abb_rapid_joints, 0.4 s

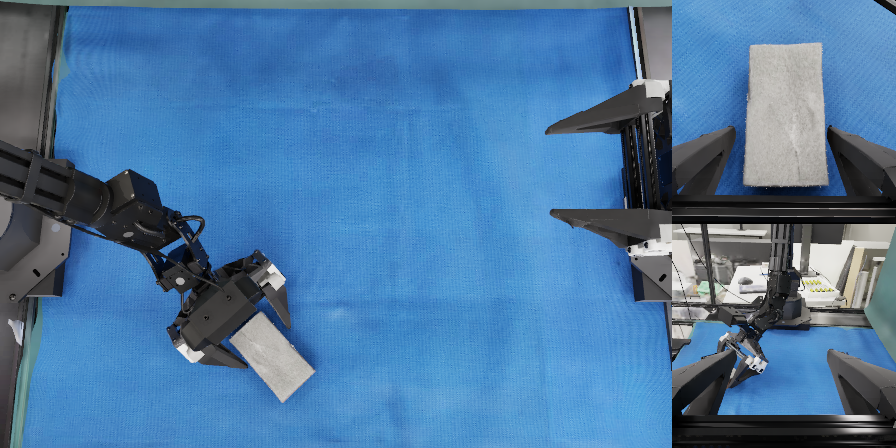R joints 0 -53 71 -2 -17 -1, -2 -184 303, -2 100 -1, 100 2 4, 69. L joints -6 15 52 59 -40 -24, -148 111 24, -56 -51 -65, -68 73 0, 69. Camera -164 16 811, 21 0 -98, 1 -100 0
T_ROB_R: MoveAbsJ [-0.1,-53.1,70.8,-2.2,-17.5,-1.5], vmax, fine, tool0;
T_ROB_R: g_MoveTo 68.6;
T_ROB_L: MoveAbsJ [-6.1,15.1,52.1,59.1,-39.6,-24.4], vmax, fine, tool0;
T_ROB_L: g_MoveTo 68.6;

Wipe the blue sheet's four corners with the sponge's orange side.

T_ROB_L: MoveAbsJ [-6.3,15.2,52.1,59.0,-39.6,-24.3], vmax, fine, tool0;
T_ROB_L: g_MoveTo 34.6;
